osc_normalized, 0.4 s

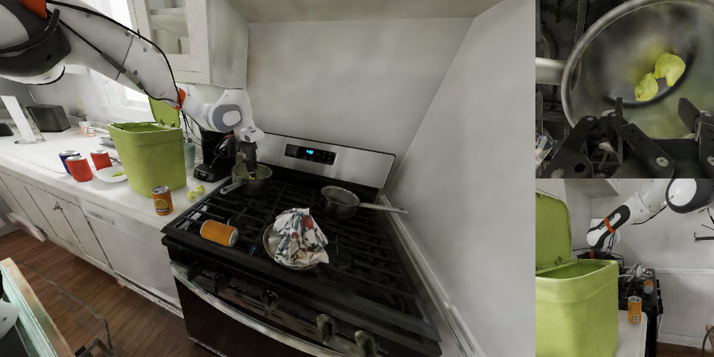R 735 -246 129, 23 -17 -96, 89 43 14, 67. Camera 139 -589 438, 82 37 -44, 46 -88 10

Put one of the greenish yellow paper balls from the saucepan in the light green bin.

[0.054, -0.038, -0.226, 0.005, 0.039, 0.073, -0.51]
